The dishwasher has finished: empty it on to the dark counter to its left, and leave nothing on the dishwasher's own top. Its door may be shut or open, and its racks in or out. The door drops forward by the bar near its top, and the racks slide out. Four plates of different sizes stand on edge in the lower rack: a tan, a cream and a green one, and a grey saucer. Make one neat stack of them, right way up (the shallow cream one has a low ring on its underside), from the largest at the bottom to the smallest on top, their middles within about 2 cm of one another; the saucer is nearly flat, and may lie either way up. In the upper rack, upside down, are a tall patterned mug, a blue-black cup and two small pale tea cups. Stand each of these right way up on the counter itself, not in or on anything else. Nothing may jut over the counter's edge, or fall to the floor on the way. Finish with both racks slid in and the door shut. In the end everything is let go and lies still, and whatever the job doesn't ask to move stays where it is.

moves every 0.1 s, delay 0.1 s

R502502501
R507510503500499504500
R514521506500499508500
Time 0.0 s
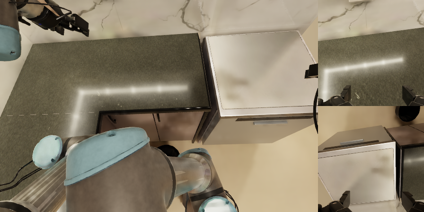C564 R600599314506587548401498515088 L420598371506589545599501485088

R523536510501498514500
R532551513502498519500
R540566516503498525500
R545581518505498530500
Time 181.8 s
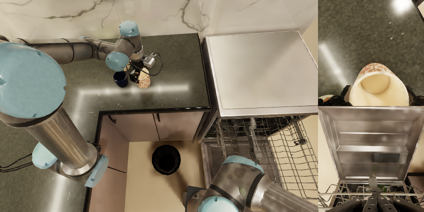C564 R639768224500581559400500499001 L462687387500600500450500413088

R500504508 L500480500
R500504508 L500478500
R500503508 L500476500
R500503508 L500475501
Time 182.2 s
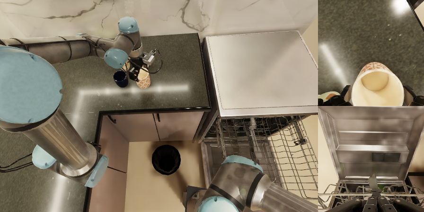C564 R639769226500581559400500499001 L462684387500600500450500413088

R500503508 L500474501
R499503507 L500478500
R499502510 L500478500
R499501513 L500478500500499498500
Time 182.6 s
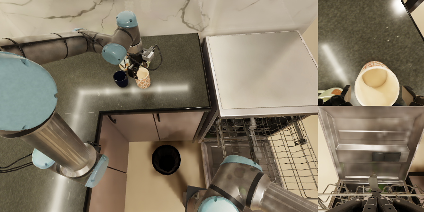C564 R639769227500581559400500499001 L462678387500600500450500413088

R499501516 L499477500499499497500
R499501518 L499475501499498496500
R499501519 L499475501499498496500
R499501519 L499474501499498496500
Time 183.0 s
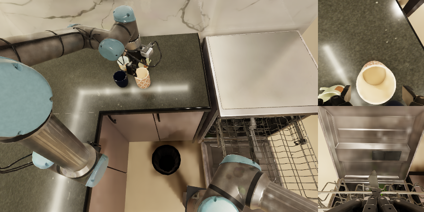C564 R639770230500581559400500499001 L462673387502600499451500413088

R499501517 L499478500499499496500
R499500518 L498482500499498496500
R499500520 L498487500499498495500
R498500523 L498490501498497494500
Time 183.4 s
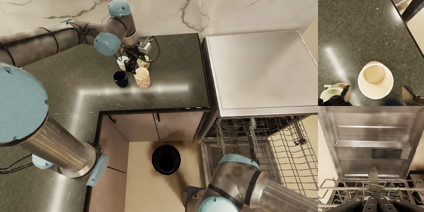C564 R639770234500581559400500499001 L462668387505600498452501412088

R498499526 L497492501498497493500
R498499527 L497494501498497493500
R498499528 L497494501498497493500
R498499528 L497495500498497493500
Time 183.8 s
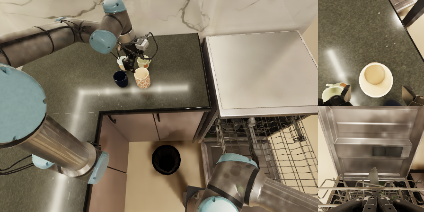C564 R639770239500581559400500499001 L461666388510599496455502411088

R498499525 L497496499498497494500
R498499525 L497496499498497493500
R498499525 L497496499497497493500
R498499526 L497496499497497493500
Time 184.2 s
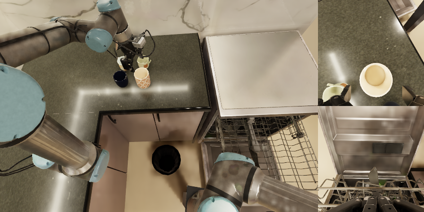C564 R639770245500581559400500499001 L460665388516599495457502410088

R498499527 L497496500497497493500
R498499528 L497497500497497493500
R498499528 L497497500498497493500
R498499528 L498497500498497493500
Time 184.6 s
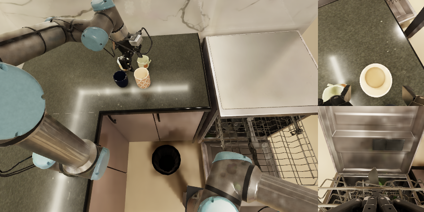C564 R639770251500581559400500499001 L460664388523597493460503409088

R498499525 L498497499498497494500
R498499525 L498497499498497494500
R498499525 L497497499498497493500
R498499526 L497497499498497493500
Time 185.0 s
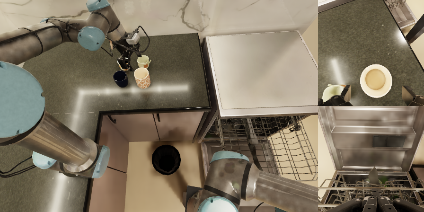C564 R639770256500581559400500499001 L459663388527596492462503408088

R498499527 L497496500497497493500
R498499527 L497496500497497493500
R498499528 L497496500497497493500
R498499528 L497496500497497493500
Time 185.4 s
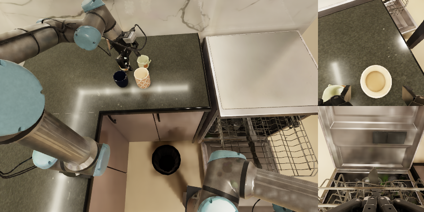C564 R639770263500581559400500499001 L459662389534594490465503406088

R498499525 L498497499498497493500
R498499525 L498497499498497493500
R498499525 L498497499498497493500
R498500526 L497497499498497493500
